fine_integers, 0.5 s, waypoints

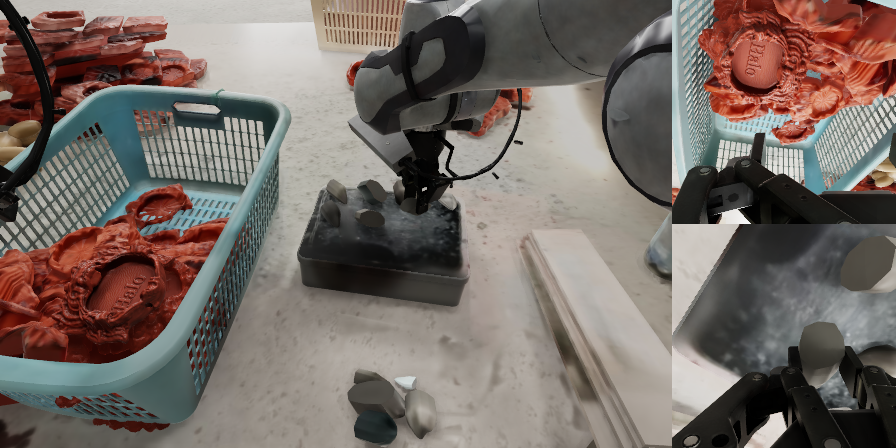R 634 -141 153, 1 -5 -100, 92 40 -1, 34. L 344 366 390, 47 1 -88, -2 100 0, 88. Camera -4 36 672, 75 -4 -66, -5 -100 0
63359,-14079,15327,17003,25958,-537,3372,34435,36553,39022,-222,26533,70,8840

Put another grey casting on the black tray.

64402,-13079,12135,16868,26503,-11,31,34434,36550,39020,-221,26533,69,8840
